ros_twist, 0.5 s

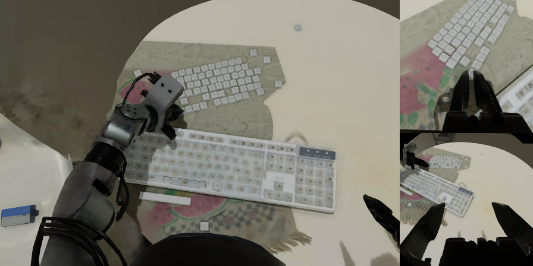R 240 -264 190, 71 36 -61, 43 -90 -4, 82. L 428 99 18, 55 -46 -70, -63 -78 2, 8. Camera 96 17 699, 38 4 -92, 10 -100 0

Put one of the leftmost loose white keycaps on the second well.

right_twist: {linear: {x: 0.000, y: 0.000, z: 0.000}, angular: {x: 0.00, y: 0.00, z: 0.00}}
right_gripper: {position: 0.082}
left_twist: {linear: {x: -0.004, y: -0.001, z: -0.002}, angular: {x: 0.01, y: 0.01, z: -0.01}}
left_gripper: {position: 0.009}
